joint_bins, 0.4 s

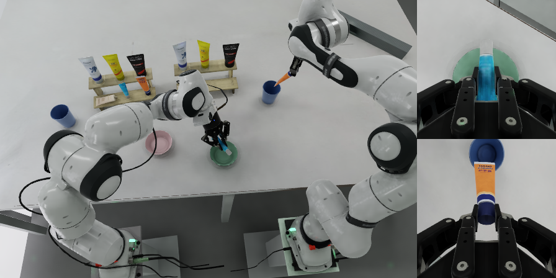R joints 107 -25 -92 -98 -26 98 -37, 578 -383 246, -2 -3 -100, 84 -54 0, 25. L joints -34 14 -12 -111 -34 113 119, 337 -69 96, -47 -33 -82, -57 82 0, 23. Camera -150 1 1143, 45 -1 -89, -7 -100 -2

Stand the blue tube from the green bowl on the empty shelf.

128 128 128 128 128 128 128 0 125 126 128 135 168 149 117 1
